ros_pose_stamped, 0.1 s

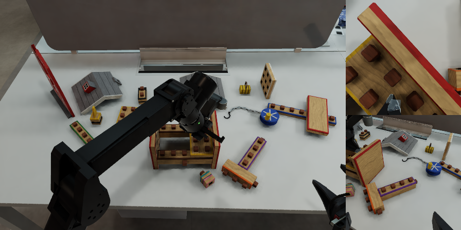R 239 -301 214, 84 44 -31, 46 -89 -1, 74. L 431 -51 108, 30 -28 -91, -67 -75 1, 0. Camera -1 -1 701, 64 4 -77, 2 -100 -3
right_pose: {position: {x: 0.2388, y: -0.3014, z: 0.2142}, orientation: {x: -0.788, y: -0.190, z: -0.569, w: 0.141}}
right_gripper: {position: 0.0745}
left_pose: {position: {x: 0.4305, y: -0.0508, z: 0.1081}, orientation: {x: 0.914, y: -0.349, z: 0.193, w: 0.077}}
left_gripper: {position: 0.0000}

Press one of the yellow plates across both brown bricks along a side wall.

right_pose: {position: {x: 0.2388, y: -0.3014, z: 0.2144}, orientation: {x: -0.787, y: -0.190, z: -0.569, w: 0.141}}
right_gripper: {position: 0.0750}
left_pose: {position: {x: 0.4301, y: -0.0510, z: 0.0950}, orientation: {x: 0.915, y: -0.348, z: 0.189, w: 0.075}}
